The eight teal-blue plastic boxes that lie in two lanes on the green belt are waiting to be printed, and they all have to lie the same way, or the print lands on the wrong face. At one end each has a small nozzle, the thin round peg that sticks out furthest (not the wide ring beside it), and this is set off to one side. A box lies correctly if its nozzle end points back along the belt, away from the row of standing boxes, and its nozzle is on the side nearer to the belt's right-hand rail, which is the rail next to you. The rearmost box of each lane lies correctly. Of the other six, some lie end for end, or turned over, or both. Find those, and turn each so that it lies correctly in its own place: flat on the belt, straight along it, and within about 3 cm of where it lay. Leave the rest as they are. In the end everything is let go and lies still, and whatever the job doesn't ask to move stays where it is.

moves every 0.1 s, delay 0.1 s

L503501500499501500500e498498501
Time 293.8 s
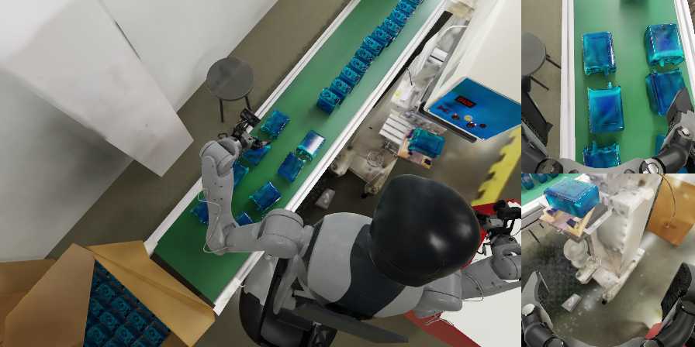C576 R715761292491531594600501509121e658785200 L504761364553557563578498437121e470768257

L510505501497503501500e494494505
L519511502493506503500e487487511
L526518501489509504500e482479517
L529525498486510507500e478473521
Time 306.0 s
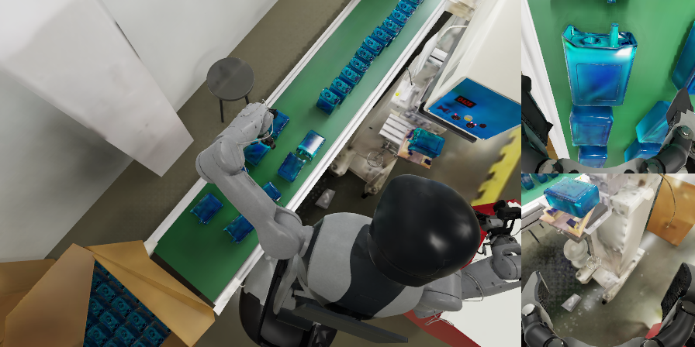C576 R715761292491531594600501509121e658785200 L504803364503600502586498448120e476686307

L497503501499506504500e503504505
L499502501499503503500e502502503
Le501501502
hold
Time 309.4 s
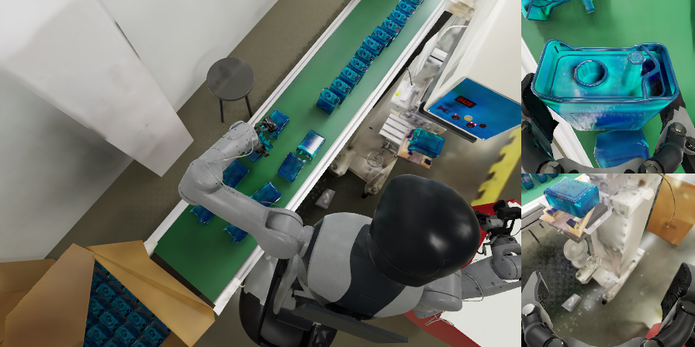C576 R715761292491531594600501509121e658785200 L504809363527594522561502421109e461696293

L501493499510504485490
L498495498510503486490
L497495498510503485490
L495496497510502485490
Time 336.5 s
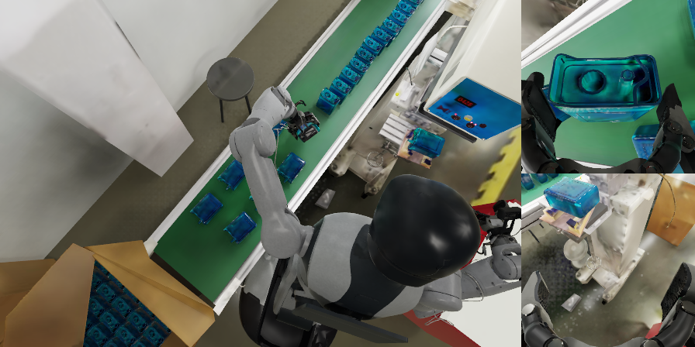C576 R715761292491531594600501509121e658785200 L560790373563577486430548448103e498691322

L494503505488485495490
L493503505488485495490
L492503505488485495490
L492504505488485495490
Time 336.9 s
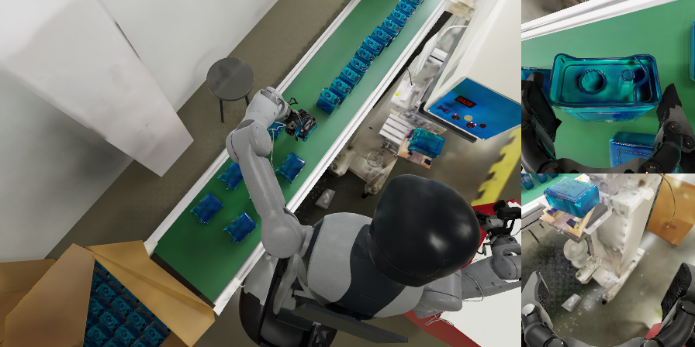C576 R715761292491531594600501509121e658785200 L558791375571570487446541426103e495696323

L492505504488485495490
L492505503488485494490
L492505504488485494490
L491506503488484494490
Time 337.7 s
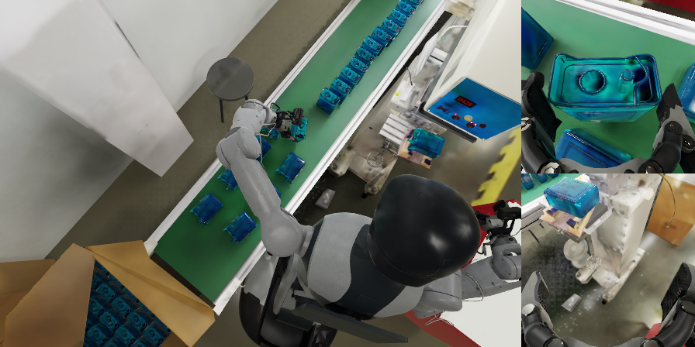C576 R715761292491531594600501509121e658785200 L553795378585553500490516402103e487705321

L492507500491487492490
L494506499494491494490
L497504499496495496490
L498504499497496497490
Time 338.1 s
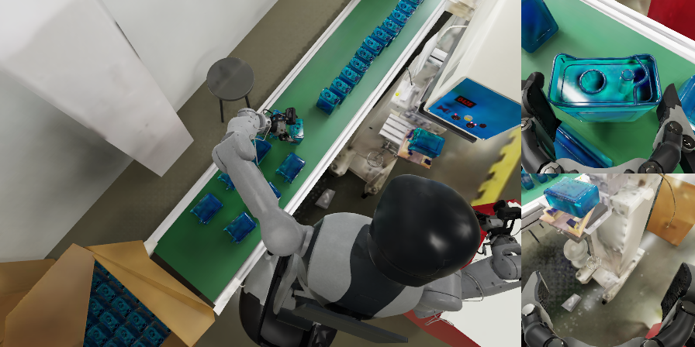C576 R715761292491531594600501509121e658785200 L550797378589545508506505400103e484709320

L498504500497496497490
L497505500497496497490e504502503
L497504500498496497490e505502503
L498505500499498499490
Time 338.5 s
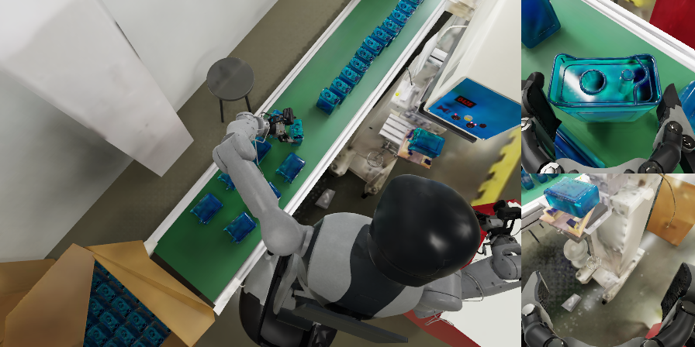C576 R715761292491531594600501509121e658785200 L549799378590541511512500401103e484710320

L499502499
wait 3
L500500501
L500501501
L500501500499499500519
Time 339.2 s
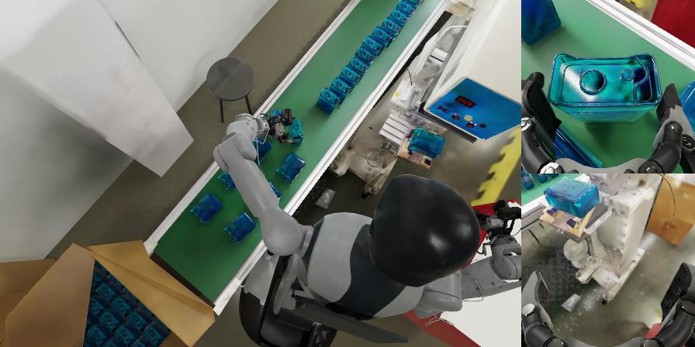C576 R715761292491531594600501509121e658785200 L549799378591541512513500401103e484711321

L500501500499500500519
L500501499500500500516
hold
hold
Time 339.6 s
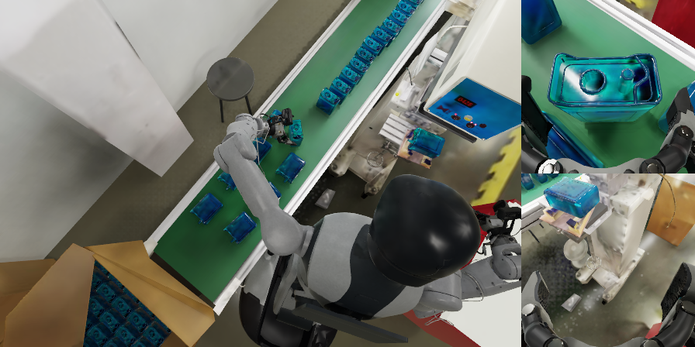C576 R715761292491531594600501509121e658785200 L549800378591541512514499401120e484711321

hold
hold
L490495499499500505500
L480491498499500510500
L479485500501499513500
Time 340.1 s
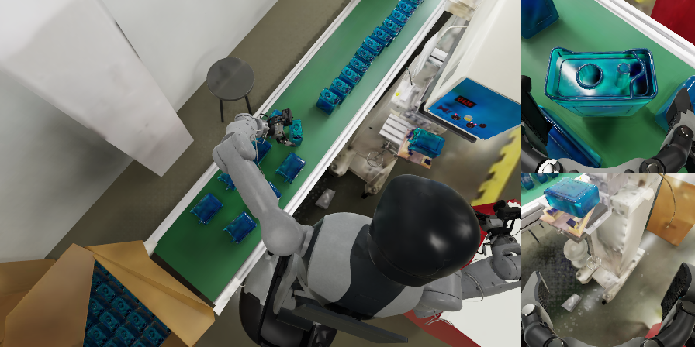C576 R715761292491531594600501509121e658785200 L546800377588546512514499401120e483708320

L483484499501499515500
L497483500503499516500e502461489
L509486502504498517500e510460492
L516490500503498518500
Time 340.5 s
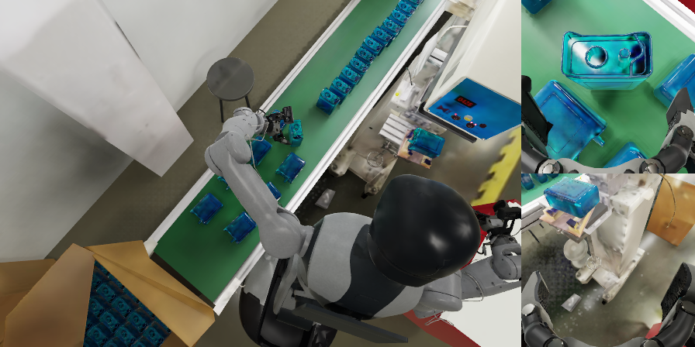C576 R715761292491531594600501509121e658785200 L541796377575564515516504401120e482694315

L517492501502498518500
L516494500500499519500
L515495501499499519500
L514497501498499519500
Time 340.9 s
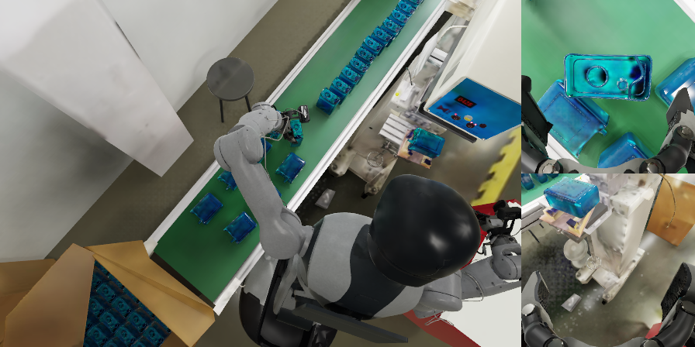C576 R715761292491531594600501509121e658785200 L546794378554582519518510402120e491682315

L514498501498500519500
L514498501498500518500
L512499502497500518500
L511500502496500518500
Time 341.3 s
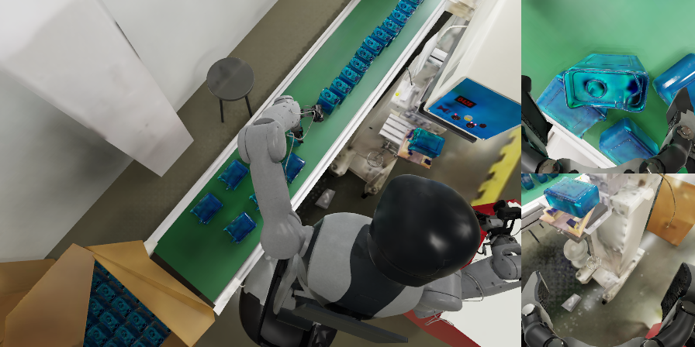C576 R715761292491531594600501509121e658785200 L549794378530594516518511402120e508675316

L510501502496500519500
L509502502496501519500
L509502502496501518500
L507503501496501518500
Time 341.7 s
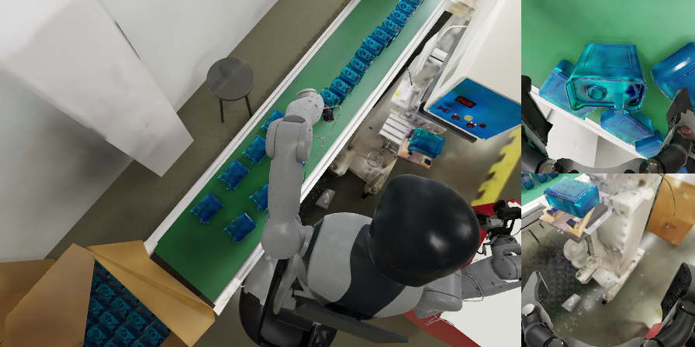C576 R715761292491531594600501509121e658785200 L551794378503600509516509402120e526676318

L507504502496501518500
L506505502495501518500
L505505501495501518500
L504504501497501510500
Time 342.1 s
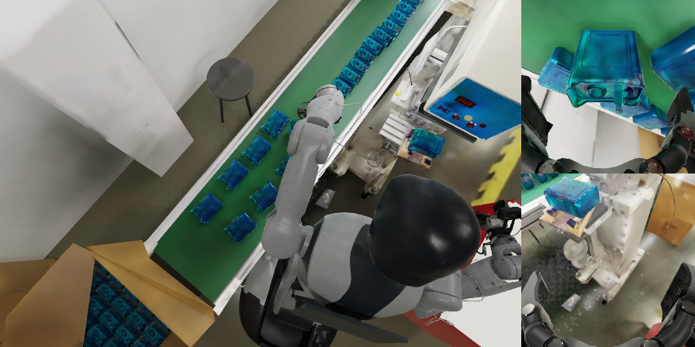C576 R715761292491531594600501509121e658785200 L552795378477597502514505401120e540683319

L502505501498501507500e507517506
L499505501498500510500e506520507
L502507500497500510500
L503506500497501506500
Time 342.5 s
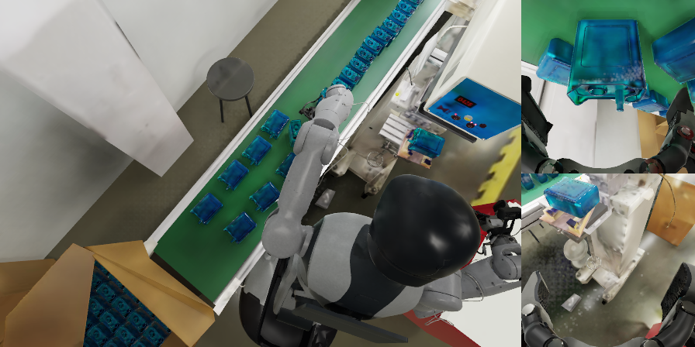C576 R715761292491531594600501509121e658785200 L551796378463593498513503401120e545690321

L503504500
hold
hold
hold
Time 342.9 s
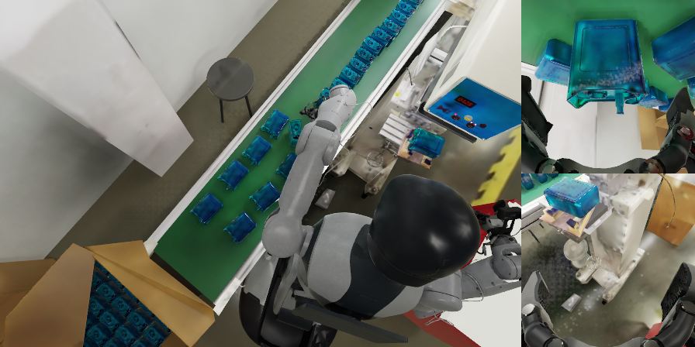C576 R715761292491531594600501509121e658785200 L552797378460591497512502401120e547695322

L497507500499500508500
L493514501499499515500
L492521499498500514500
L491520499498500512500
L492515500499500508500
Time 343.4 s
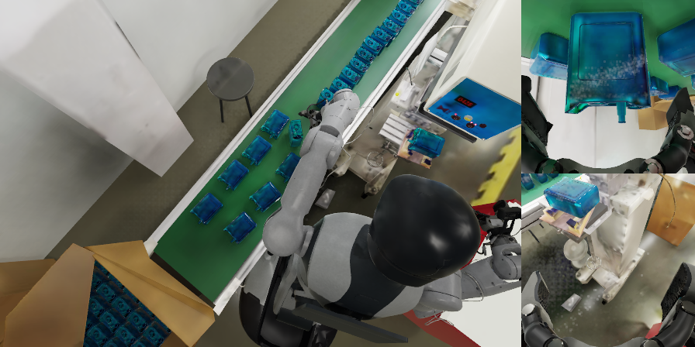C576 R715761292491531594600501509121e658785200 L548802378444583495512502401120e552706323

L495511499500500504500
L496505500
L497503501
L499501501500500501460
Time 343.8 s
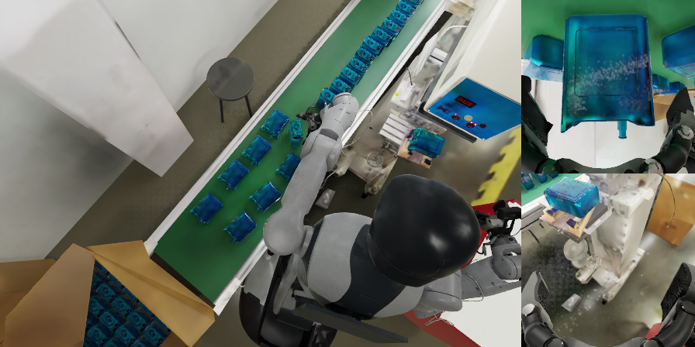C576 R715761292491531594600501509121e658785200 L546805378440580494512502401120e553712323

L499500500500500501460
L500500500500500500460
L500501500500500500460
L500501500500500500460
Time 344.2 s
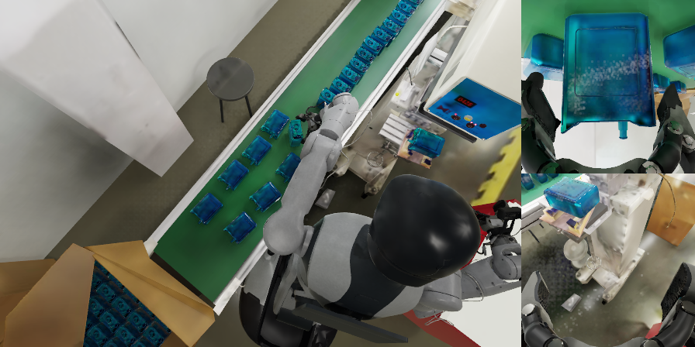C576 R715761292491531594600501509121e658785200 L546805378439579494512502401104e553713323

L500501500500500500460
L501492499500500499490
L502484499500500498490
L506480499502499492490
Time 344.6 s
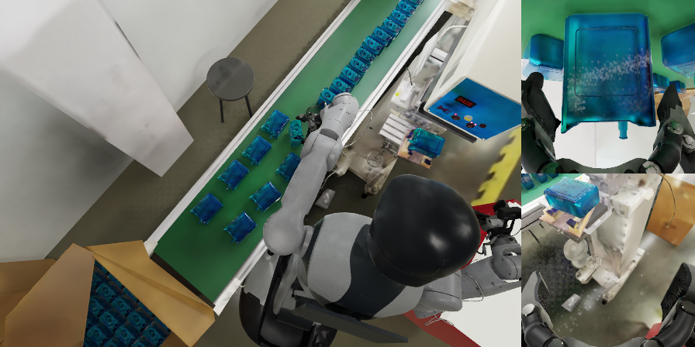C576 R715761292491531594600501509121e658785200 L546804377440580494512502401104e552710323

L509483497503497487490
L509486496504496486490
L509490496505496486490
L508494494506496487490
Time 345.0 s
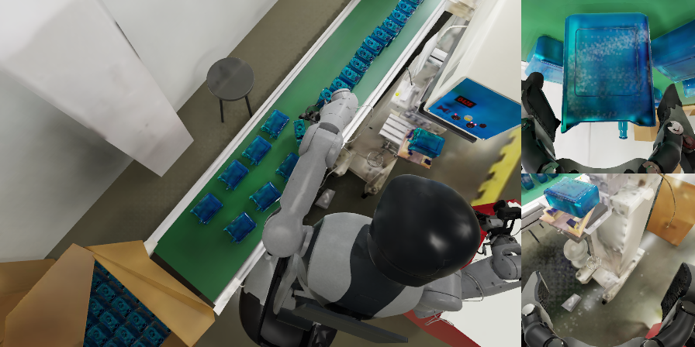C576 R715761292491531594600501509121e658785200 L551800376456590496517504401104e549696322

L508495494507495487490
L503496496510479493490
L499496499513462499490
L502500497510473494490
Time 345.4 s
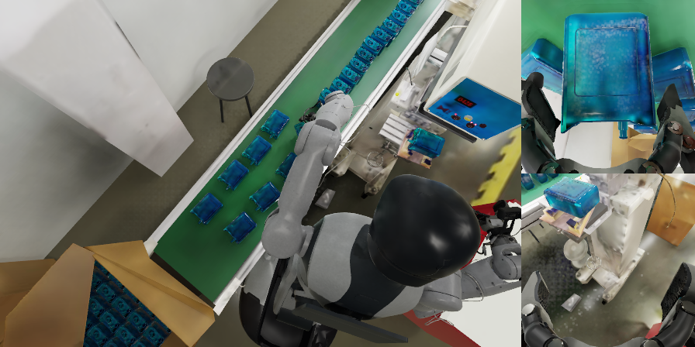C576 R715761292491531594600501509121e658785200 L554799374469595500541514410103e544686320

L507501494508489487490
L507501492509493484490
L506501491510493485490
L505503490509493485490
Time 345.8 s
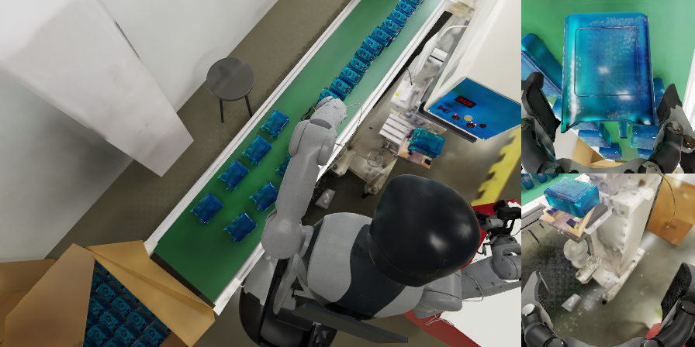C576 R715761292491531594600501509121e658785200 L558800373486599509561516422103e539679318

L505503491509494485490e472486497
L504504492510494485490
L504506491511494485490
L502507491511495485490
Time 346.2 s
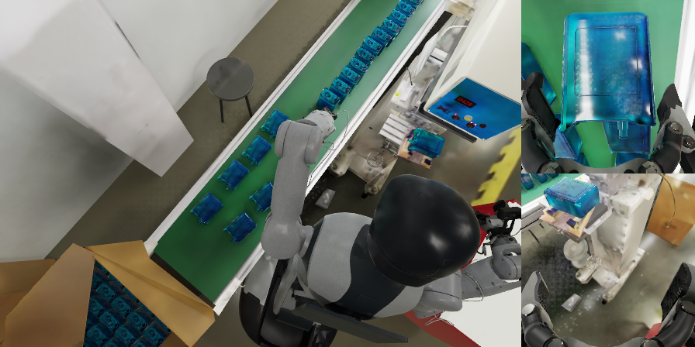C576 R715761292491531594600501509121e658785200 L561803371506597525571513430103e529674317

L501508490510495485490
L500509492511496486490
L500511491511496486490
L498513490510497486490
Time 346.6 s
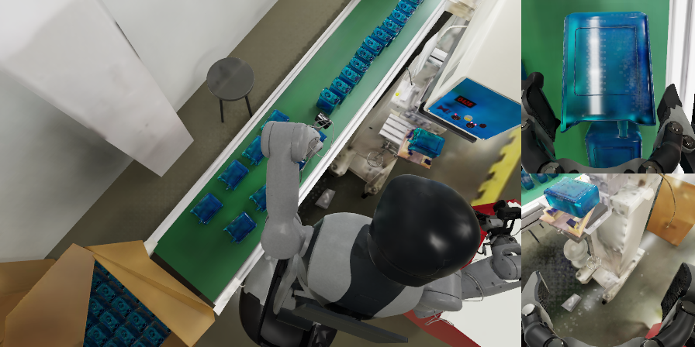C576 R715761292491531594600501509121e658785200 L563805369525587543577509437103e520676318

L498514491510497486490
L497516492511497486490
L497516492510499488490e478535514
L495513493506499492490e483527509
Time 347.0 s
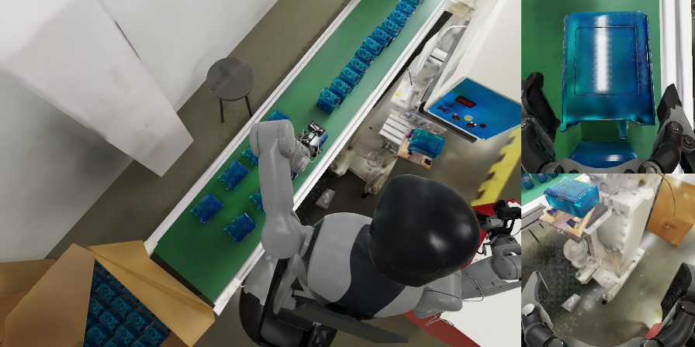C576 R715761292491531594600501509121e658785200 L564809368540571558580503440103e512685323

L497510496503499495490
L500508498502500497490
L499507500502500498490
L499505501502499498490
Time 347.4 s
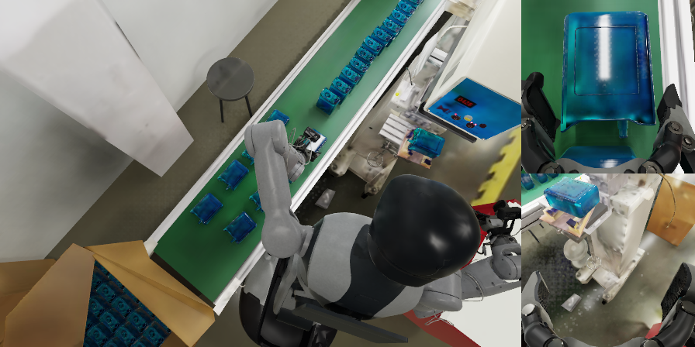C576 R715761292491531594600501509121e658785200 L564812366545565561580500441103e509694326

L499505501
L500505500502500498490
L499505501502500498490
L498504500
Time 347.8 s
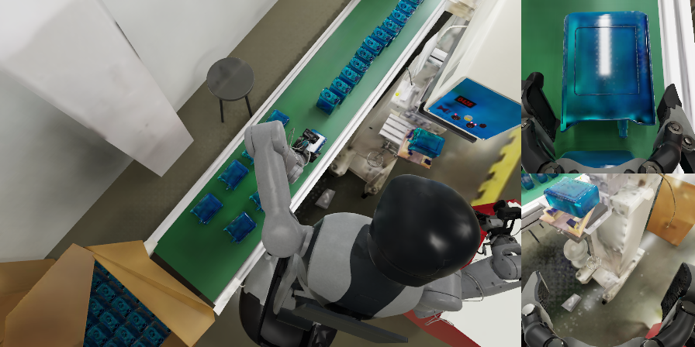C576 R715761292491531594600501509121e658785200 L564814366547562563581500441103e508697327

hold
hold
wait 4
L500502500
L500503500
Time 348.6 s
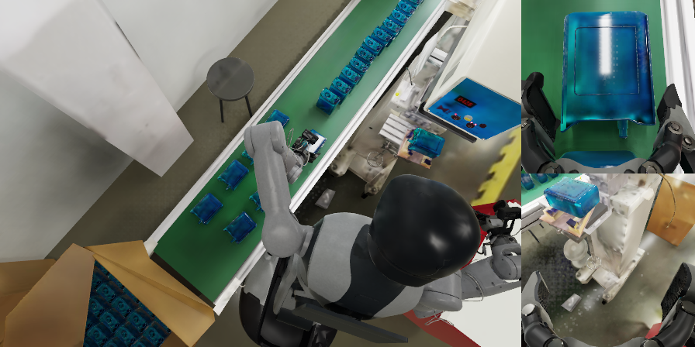C576 R715761292491531594600501509121e658785200 L563815366547562563581500441103e508698327

L500502500500500499519
L500502500500500500519
L500502499500500500516
hold
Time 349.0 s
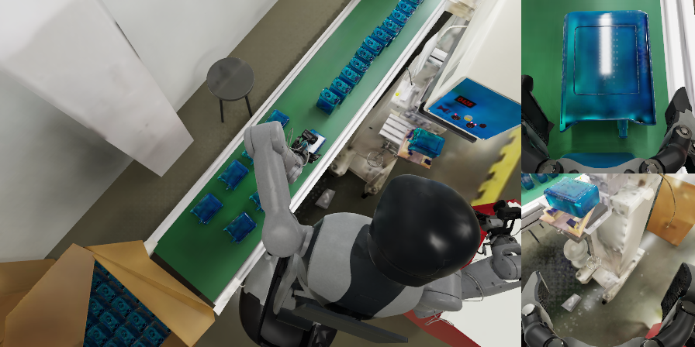C576 R715761292491531594600501509121e658785200 L563815366547561564581499441119e508699327

hold
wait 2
L496495495499500501500
L491490489498500502500
L487480484496500503500
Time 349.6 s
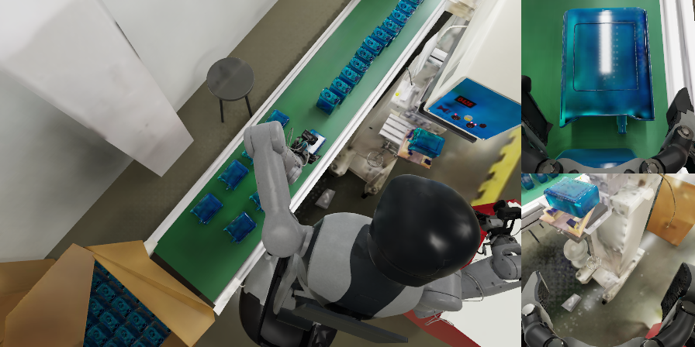C576 R715761292491531594600501509121e658785200 L562815365547562563581499441120e507697327

L485474481495500504500
L488464485497500502500
L490458488
L492455490
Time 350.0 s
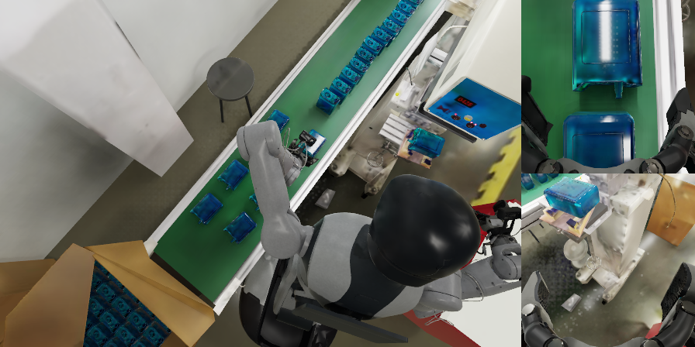C576 R715761292491531594600501509121e658785200 L557804358544568559581499441120e503683320

L492455489
L495472494e486477476
L498489499e490494491
hold
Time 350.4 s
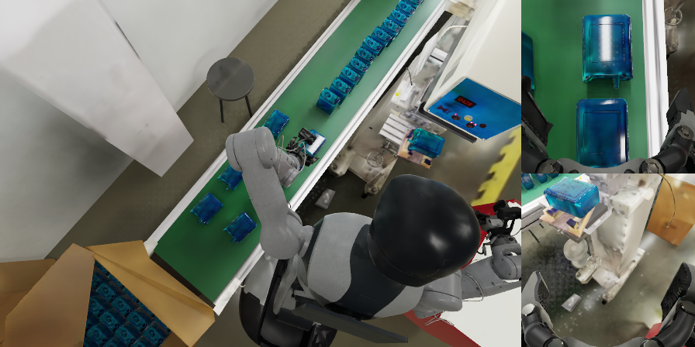C576 R715761292491531594600501509121e658785200 L554791355544567559581500441120e499671310

hold
hold
hold
hold
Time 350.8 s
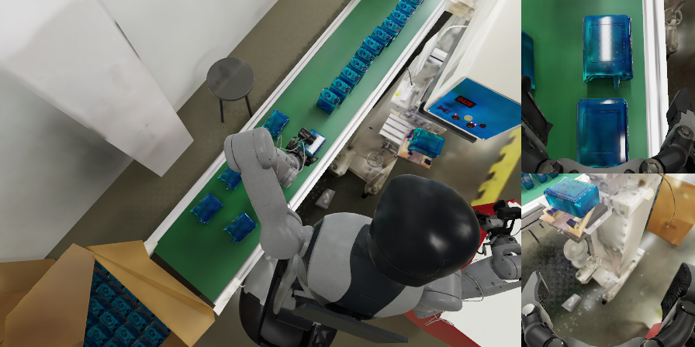C576 R715761292491531594600501509121e658785200 L554790355544567560581499441120e498671310

hold
hold
hold
hold
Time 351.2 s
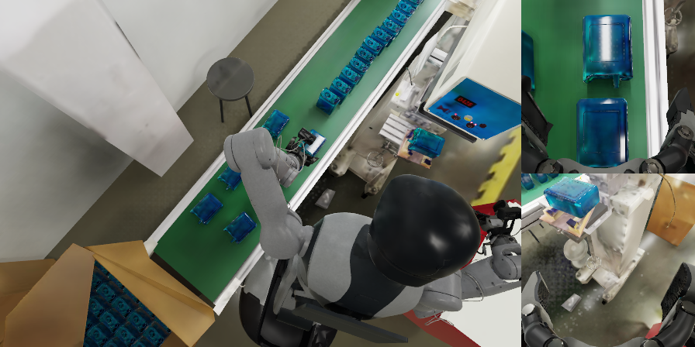C576 R715761292491531594600501509121e658785200 L554790355544567559581499441120e498671310

hold
hold
hold
hold
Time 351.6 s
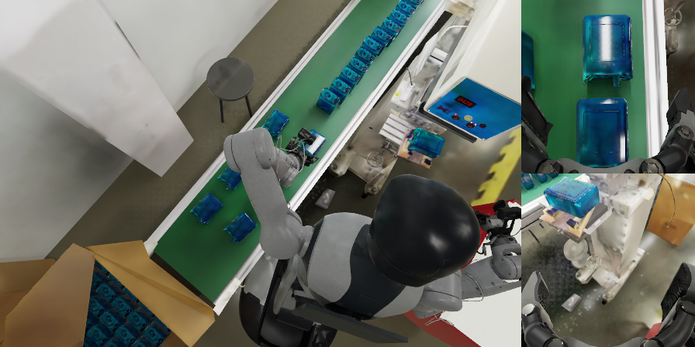C576 R715761292491531594600501509121e658785200 L554790355544567559581499441120e498671310

done
